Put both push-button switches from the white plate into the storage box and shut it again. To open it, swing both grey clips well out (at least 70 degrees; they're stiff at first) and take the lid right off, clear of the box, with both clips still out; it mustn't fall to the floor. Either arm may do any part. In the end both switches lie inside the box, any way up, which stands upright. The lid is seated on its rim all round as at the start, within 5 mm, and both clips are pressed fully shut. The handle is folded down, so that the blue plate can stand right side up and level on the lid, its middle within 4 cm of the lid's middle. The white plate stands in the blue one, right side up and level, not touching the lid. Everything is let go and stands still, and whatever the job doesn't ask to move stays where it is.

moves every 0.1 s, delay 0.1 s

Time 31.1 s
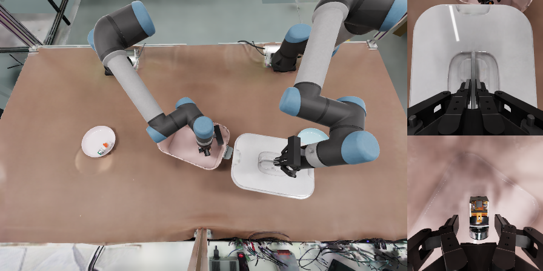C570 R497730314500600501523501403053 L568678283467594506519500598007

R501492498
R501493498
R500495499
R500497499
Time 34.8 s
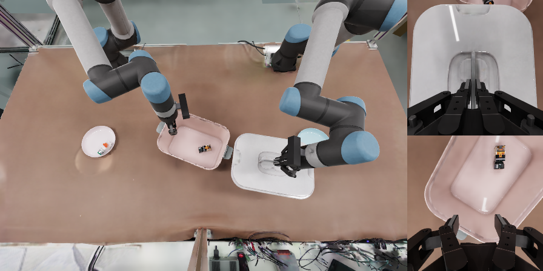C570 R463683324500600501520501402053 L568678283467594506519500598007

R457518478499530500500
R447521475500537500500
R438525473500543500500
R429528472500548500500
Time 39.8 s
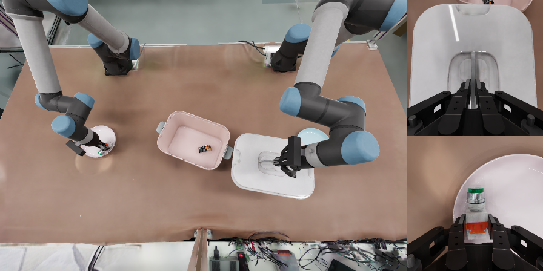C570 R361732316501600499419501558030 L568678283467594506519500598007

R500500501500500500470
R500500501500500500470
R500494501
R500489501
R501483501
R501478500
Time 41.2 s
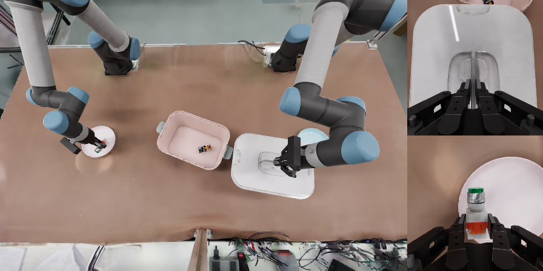C570 R362722316501600500419500558030 L568678283467594506519500598007

R507472495
R508472495
R510473494
R511474494
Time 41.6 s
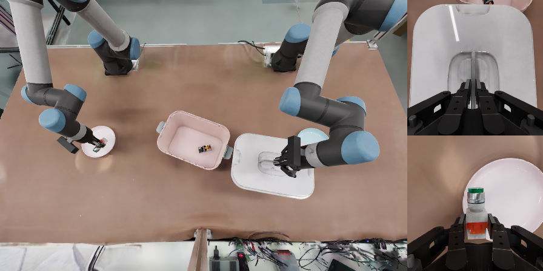C570 R364717316501600500419500558030 L568678283467594506519500598007

R513476493
R515477493
R512482494
R509486495
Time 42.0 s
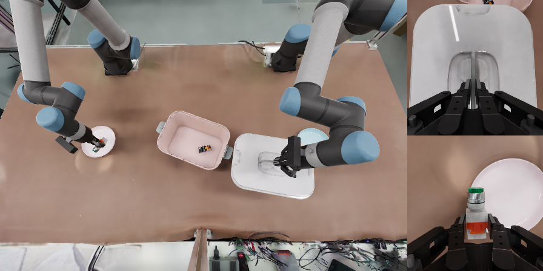C570 R367712314501600500419500558030 L568678283467594506519500598007

R505489496
R503492497
R502493498
R501494498
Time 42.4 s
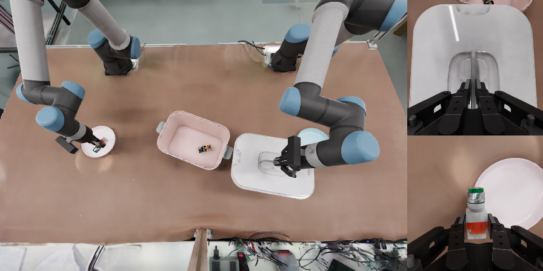C570 R368710314501600500419500558030 L568678283467594506519500598007

R501495498
R500496499
R500497499
hold
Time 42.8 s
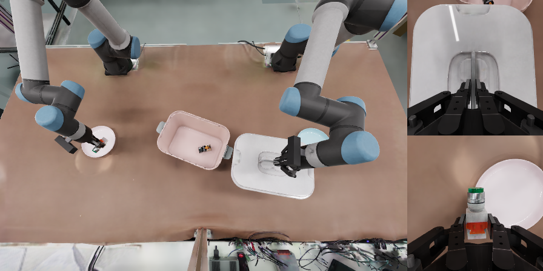C570 R368709313501600500419501558030 L568678283467594506519500598007

hold
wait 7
R509499498501497500490
R536491492501489500490
R576480487501477500490
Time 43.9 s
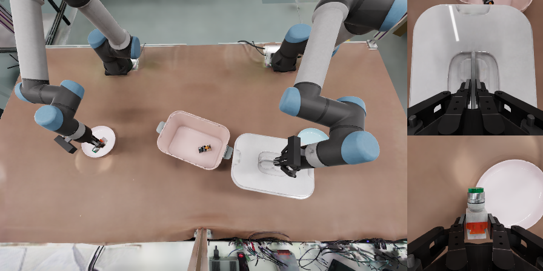C570 R369708313500600500418501558030 L568678283467594506519500598007

R623467485500465500490
R609471488500469500490
R641462497500461500490
R608471502500470500490
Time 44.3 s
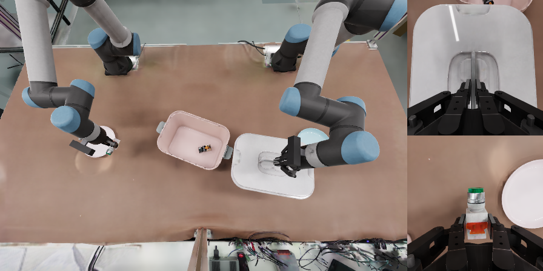C570 R391702310501600500408501538030 L568678283467594506519500598007

R637463514500462500490
R606472514500471500490
R631465528500464500490
R600473525500473500490
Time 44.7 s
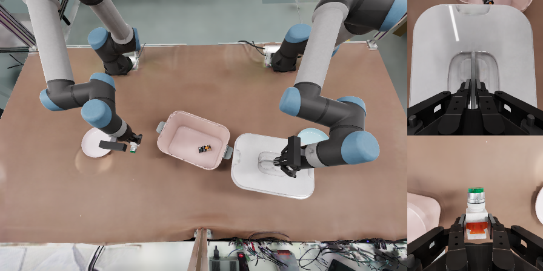C570 R420694311501600500401501511030 L568678283467594506519500598007

R616468538500468501490
R615468545500468501490
R591475538500475501490
R574479534500480500490
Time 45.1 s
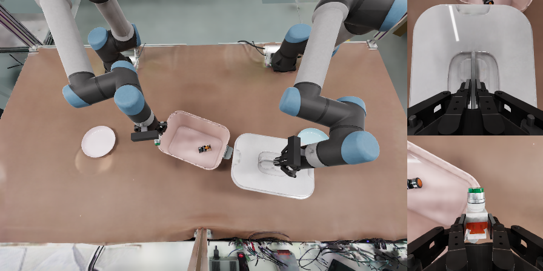C570 R451686320500600500402500482030 L568678283467594506519500598007

R547487523500487500490
R528493514500492500490
R515497508500496500490
R508499504
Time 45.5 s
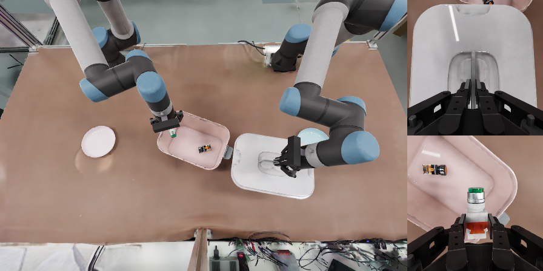C570 R461683325500600500404500472030 L568678283467594506519500598007

R504500502
R502500501
hold
hold
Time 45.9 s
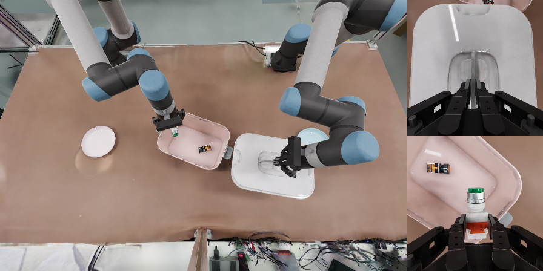C570 R463682326500600500404500471030 L568678283467594506519500598007

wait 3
R503514497
R512547492
R522590489
R529628490
R525611494
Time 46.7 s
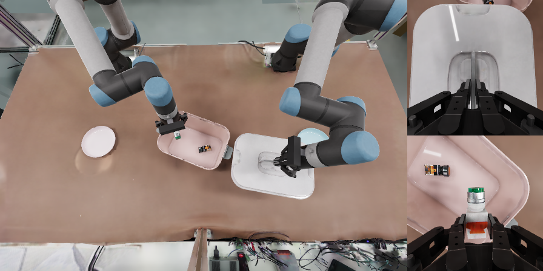C570 R465692324500600500404500471030 L568678283467594506519500598007

R523616500
R517596504
R512570505
R507546504
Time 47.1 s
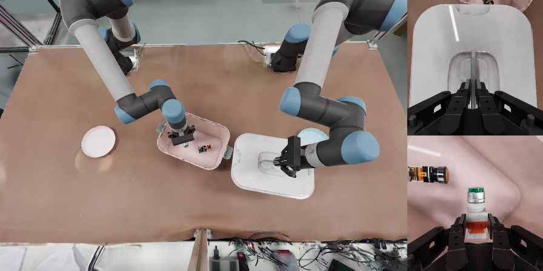C570 R471719323500600500404500471030 L568678283467594506519500598007

R504526504
R502513503
R500506502
hold
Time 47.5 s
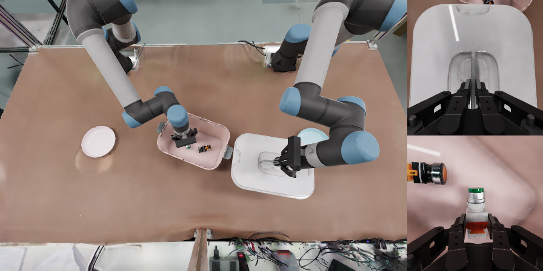C570 R472728324500600500404500471030 L568678283467594506519500598007

R499497501
R499495500
R500495500
R500495499
R500495499
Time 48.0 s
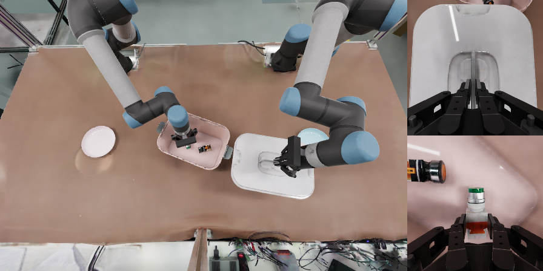C570 R472729324500600500404500471030 L568678283467594506519500598007

R500496499
R500496498
R501497498
R501499498
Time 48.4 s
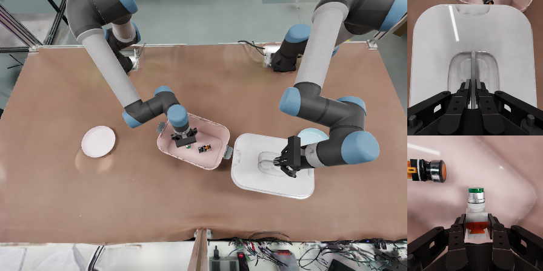C570 R472728324500600500404500471030 L568678283467594506519500598007

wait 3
R499504500
R499508500501499500490
R499511500
R499514501
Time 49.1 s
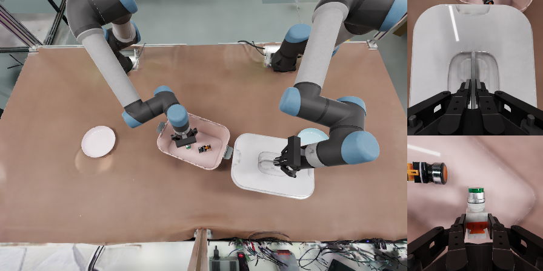C570 R472728324500600500404500471030 L568678283467594506519500598007

R499512501
R499512502
R499513502
R499512502
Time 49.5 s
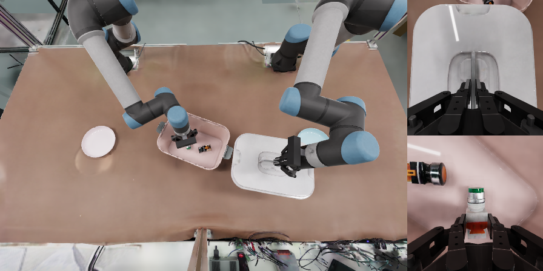C570 R472729323500600500404500470030 L568678283467594506519500598007

R499510502501500500524
R499508503501500500524
R499507503501500500524
R498506503501500501524
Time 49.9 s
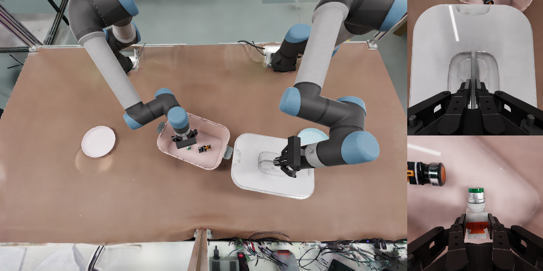C570 R473731323501600500404500470030 L568678283467594506519500598007

R498500503501500501524
R498494503501500501509
R499488502
R499483501
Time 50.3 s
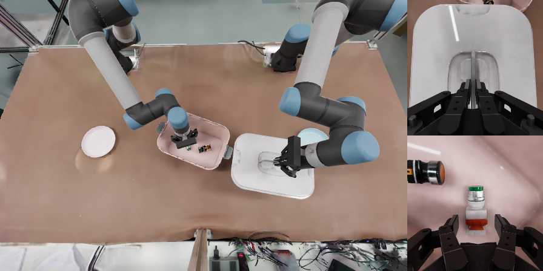C570 R472731324500600500404500470054 L568678283467594506519500598007

R500483500
R500486500
R501490499
R501492499
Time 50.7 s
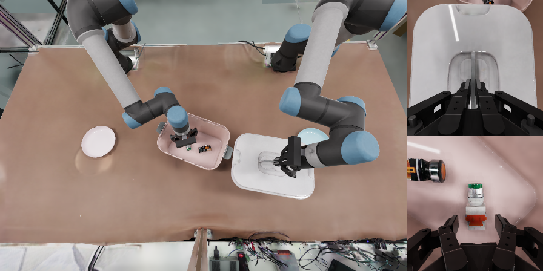C570 R472728324500600501404500470054 L568678283467594506519500598007

R501494499
R501494499
R501495499
R501496499
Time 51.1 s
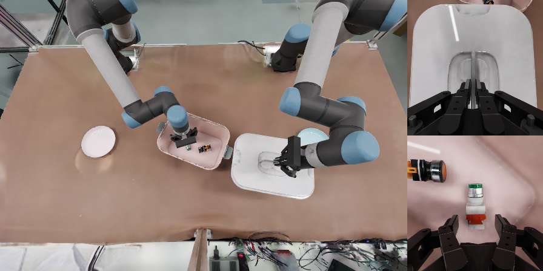C570 R472727324500600501404500470054 L568678283467594506519500598007

R500498500
hold
hold
hold
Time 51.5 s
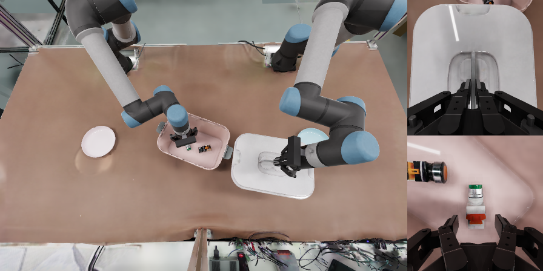C570 R472726324500600501404500470054 L568678283467594506519500598007

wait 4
R499489499
R495456497
R489415496
R482377498
R483393499
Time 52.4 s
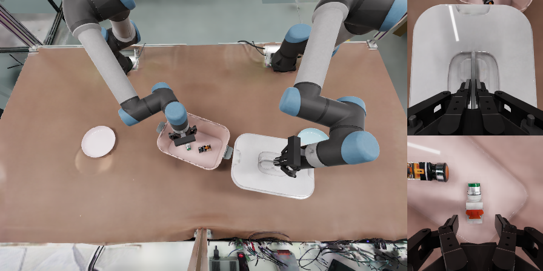C570 R471718324500600501404500470054 L568678283467594506519500598007

R479387504
R481406506
R485431505
R490455504
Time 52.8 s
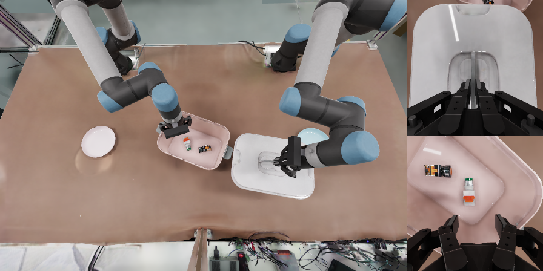C570 R467692324500600501404500470054 L568678283467594506519500598007

R494474502
R497486500
R498492499
R499495498
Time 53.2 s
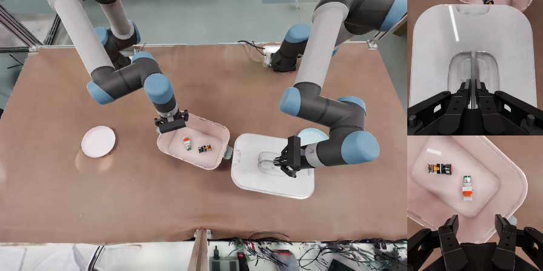C570 R465684325500600501404500470054 L568678283467594506519500598007

R499497498
R500498499
hold
hold
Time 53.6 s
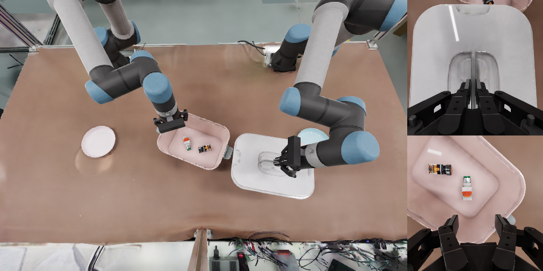C570 R465683325500600501404500470054 L568678283467594506519500598007

hold
R499502500499500499500
R496505499499498497500
R491509498499495494500
R484514497499490490500
R477518497499486487500
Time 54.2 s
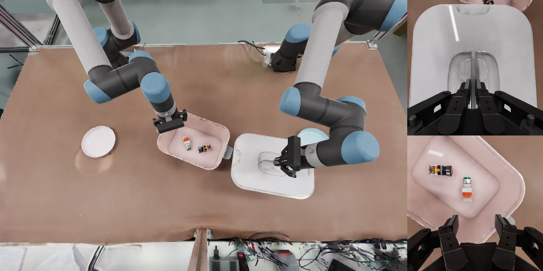C570 R464683325502600500405502469054 L568678283467594506519500598007

R471521498497482483500
R466523499495478481500
R462524502491475478500
R459524506488473477500
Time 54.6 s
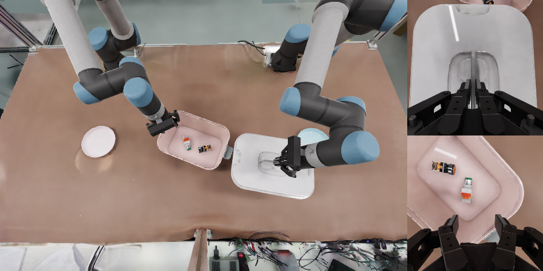C570 R458688324515599499411513456054 L568678283467594506519500598007

R457522510484471476500
R456520515480470477500
R457517520477470478500
R459514524474471480500
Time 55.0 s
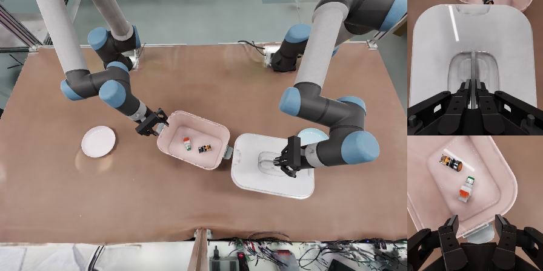C570 R447693325535593493428522434054 L568678283467594506519500598007

R462510527473473482500
R466507529473475484500
R470504530474478486500
R475503529476482489500
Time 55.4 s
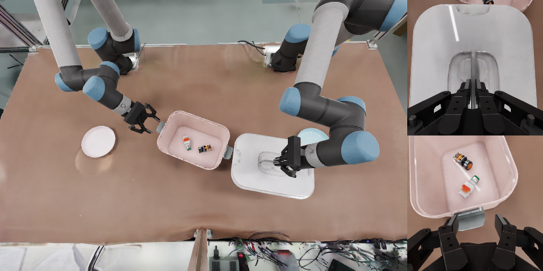C570 R438695331552584484449516416054 L568678283467594506519500598007

R481502525479485492500
R487501520484490494500
R492501514490493496500
R496501509495496498500
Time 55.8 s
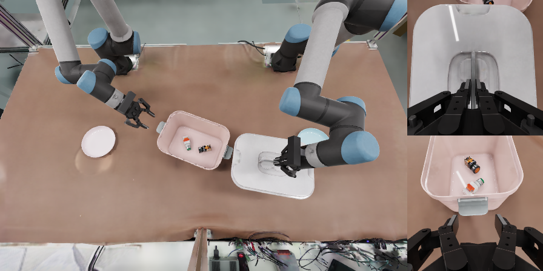C570 R433695336561576477461503408054 L568678283467594506519500598007

R498502506498498499500
R499502504
R500502503
R500502502
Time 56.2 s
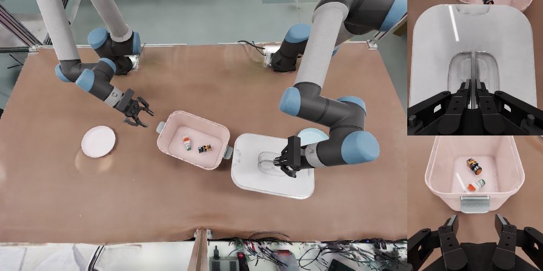C570 R432695337562574476463500407054 L568678283467594506519500598007

R500502502
R500502501
R500501501
hold
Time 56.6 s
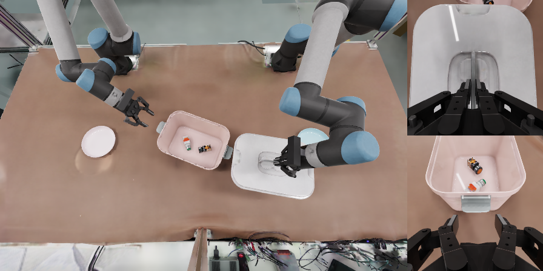C570 R432696338562574476463500407054 L568678283467594506519500598007

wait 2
L481502502
L431506512500504500493
L364511531500509500493
L373511530500509500493
L398509526500507500493
L365512546500509500493
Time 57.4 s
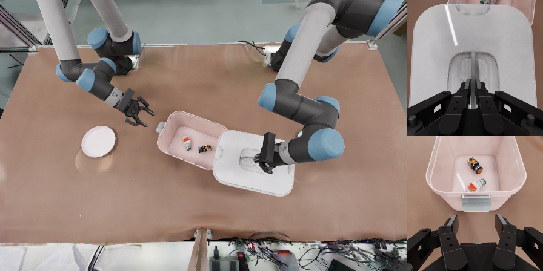C570 R432696338562574476463500407054 L545680288467594508523500597007

L395510538500507500493
L352514565500510500493
L383511554500508500493
L367513571500509500493
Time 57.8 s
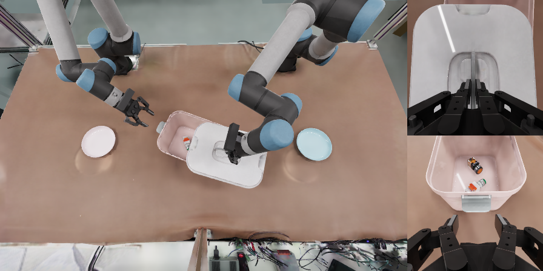C570 R432696338562574476463501407054 L512682300468594511531500595007

L402510556500507500493
L413510553500506500493
L442507537500504500493
L463505524
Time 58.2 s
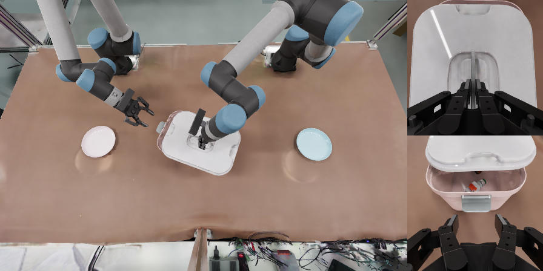C570 R432696338562574476463501407054 L491684312468594513536500593007

L479503513
L489502506
L494502503
L497502501
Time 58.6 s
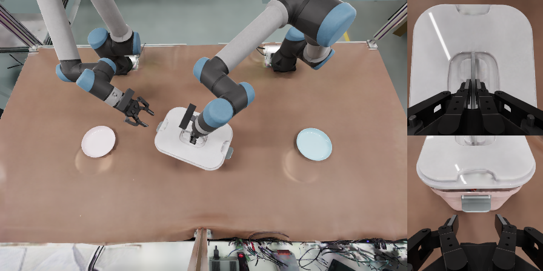C570 R432696338562574476463501407054 L484685317468594513537500593007

hold
hold
L502500499
L502500499
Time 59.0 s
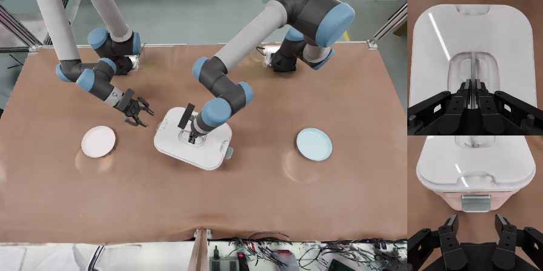C570 R432696338562574476463501407054 L483686317468594513537500593007

L502500499
L502500499
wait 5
L500503500
L501506500
L501509500
L500512500
L500513500
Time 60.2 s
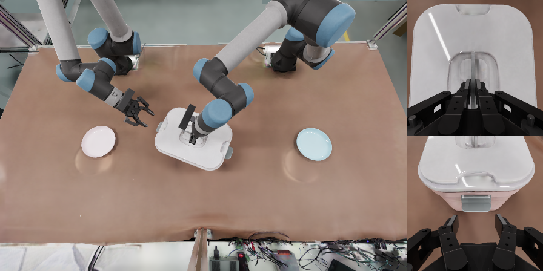C570 R432696338562574476463501407054 L484687317468594513537500593007

L499512500
L499512500
L499511500
L499511500
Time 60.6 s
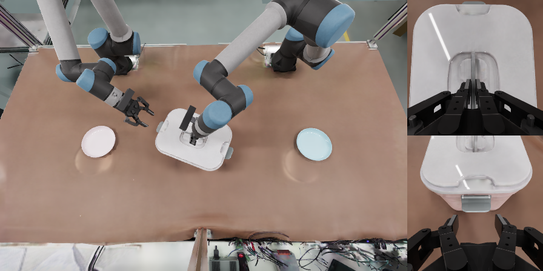C570 R432696338562574476463501407054 L484689317468594513537500593007

L500511500
L500508500500501501527
L500506500500501501527
L499504500500501501527
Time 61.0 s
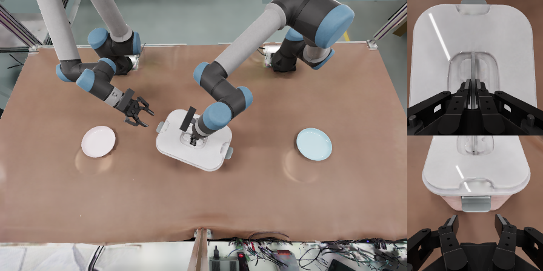C570 R432696338562574476463501407054 L484691317468594513538500593007

L499503500500500500527
L496498497500500500516
L493494494
L492492493
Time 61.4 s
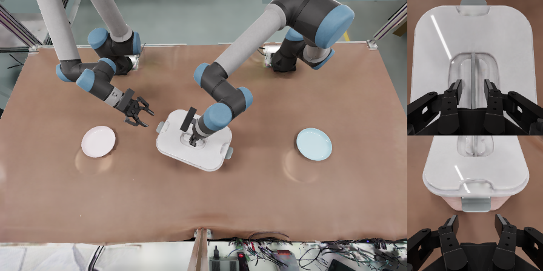C570 R432696338562574476463501407054 L484691317468594513538500592034

L491493488498500500500
L490494485497500501500
L491498482495500502500
L491501480494500502500
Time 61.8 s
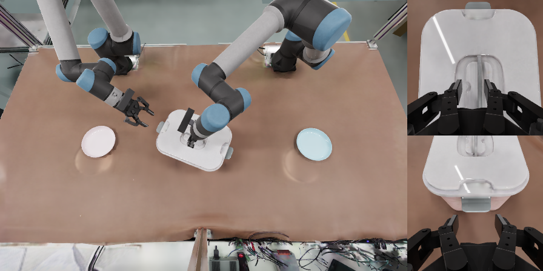C570 R432696338562574476463501407054 L482690314467594512538501592034

L491504480493500503500
L492507480492500503500
L492510482492500503500
L493512483492500503500
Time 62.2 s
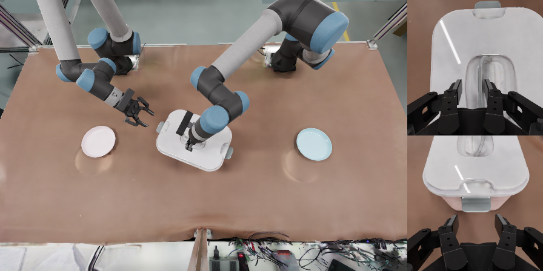C570 R432696338562574476463501407054 L479691309465593506538508592034

L495515487493500502500
L496516489493500502500
L497517492493500502500
L497517494493500502500
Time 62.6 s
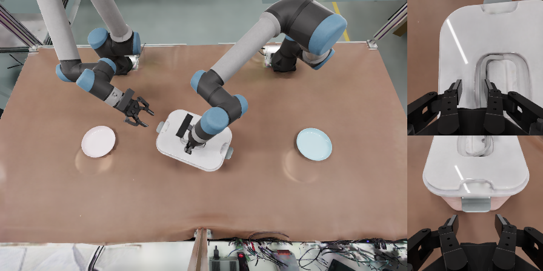C570 R432696338562574476463501407054 L478694306463593501538514592034

L497513496495500502500
L498509498497500501500
L498500500
L499492500
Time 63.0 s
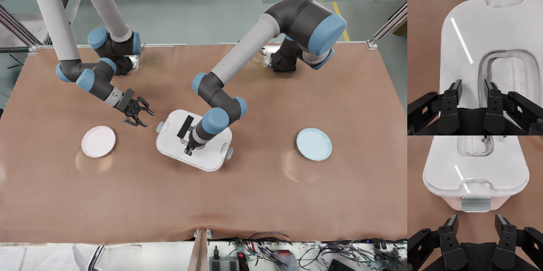C570 R432696338562574476463501407054 L478697305461592497537519591034

L500485501499500500483
L501480500499500500483
L503476499499500500466
L504473498499500500466
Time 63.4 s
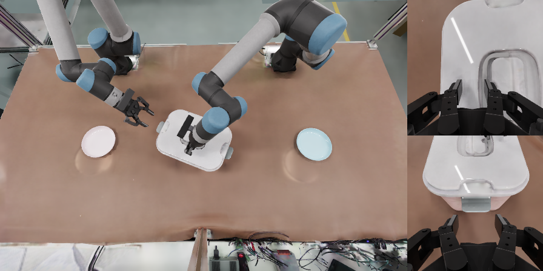C570 R432696338562574476463501407054 L478695305462592497537519591028

L504477498499500500479
L503481498499500500483
L502486499
L501489499
